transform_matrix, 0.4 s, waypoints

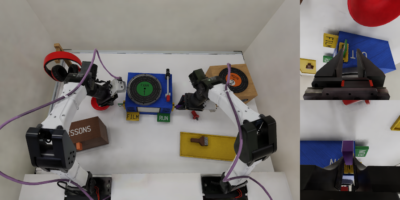R 354 -124 86, 0 18 -98, -100 4 0, 18. L 370 214 123, 13 -56 -82, 97 24 -1, 26. Camera 35 49 887, 41 -2 -91, -1 -100 2
right matrix: -0.039 -0.999 0.005 0.354 -0.984 0.039 0.175 -0.124 -0.175 0.002 -0.985 0.086; gripper: 0.018
left matrix: -0.206 0.970 0.131 0.370 0.795 0.244 -0.556 0.214 -0.571 -0.010 -0.821 0.123; gripper: 0.026

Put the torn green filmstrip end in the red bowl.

right matrix: -0.038 -0.999 0.004 0.354 -0.984 0.038 0.176 -0.124 -0.176 0.003 -0.984 0.086; gripper: 0.000
left matrix: 0.030 0.999 -0.035 0.366 0.767 -0.045 -0.640 0.224 -0.641 -0.007 -0.768 0.111; gripper: 0.032
